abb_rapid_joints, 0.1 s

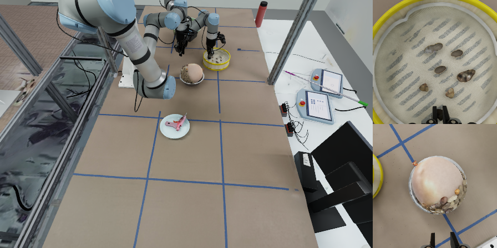R joints 22 -37 107 -119 105 105, 322 8 211, 0 0 -100, -51 -86 0, 27. L joints -41 -128 -85 -97 -117 -74, 527 197 57, 0 0 -100, 25 -97 0, 12. Camera 422 -1139 995, -3 58 -82, 100 6 0
T_ROB_R: MoveAbsJ [22.1,-36.8,107.1,-118.9,104.7,104.8], vmax, fine, tool0;
T_ROB_R: g_MoveTo 27.0;
T_ROB_L: MoveAbsJ [-40.5,-127.7,-84.5,-96.8,-117.3,-74.3], vmax, fine, tool0;
T_ROB_L: g_MoveTo 11.9;

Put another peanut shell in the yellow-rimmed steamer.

T_ROB_R: g_MoveTo 27.6;
T_ROB_L: MoveAbsJ [-40.0,-127.5,-83.5,-98.2,-117.0,-74.4], vmax, fine, tool0;
T_ROB_L: g_MoveTo 2.9;
